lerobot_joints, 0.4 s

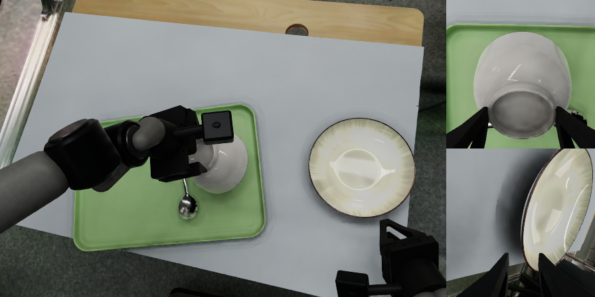R joints -59 60 -101 -91 -12 7 11, 414 -260 63, 65 26 -71, 66 26 70, 25. L joints -52 32 -61 -90 17 47 -44, 494 56 113, 9 -33 -94, -97 -25 -1, 57. Camera 349 -105 717, 25 19 -95, 16 -98 -15
{"right_j1.pos": -58.6, "right_j2.pos": 60.0, "right_j3.pos": -100.8, "right_j4.pos": -90.7, "right_j5.pos": -11.6, "right_j6.pos": 7.3, "right_j7.pos": 11.4, "right_grip.pos": 28, "left_j1.pos": -52.4, "left_j2.pos": 32.3, "left_j3.pos": -61.5, "left_j4.pos": -90.4, "left_j5.pos": 17.5, "left_j6.pos": 47.3, "left_j7.pos": -43.7, "left_grip.pos": 64}

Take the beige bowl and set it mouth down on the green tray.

{"right_j1.pos": -52.2, "right_j2.pos": 56.5, "right_j3.pos": -94.5, "right_j4.pos": -86.2, "right_j5.pos": -13.9, "right_j6.pos": 7.6, "right_j7.pos": 10.6, "right_grip.pos": 29, "left_j1.pos": -58.3, "left_j2.pos": 15.9, "left_j3.pos": -68.6, "left_j4.pos": -75.8, "left_j5.pos": 8.4, "left_j6.pos": 58.5, "left_j7.pos": -50.9, "left_grip.pos": 18}
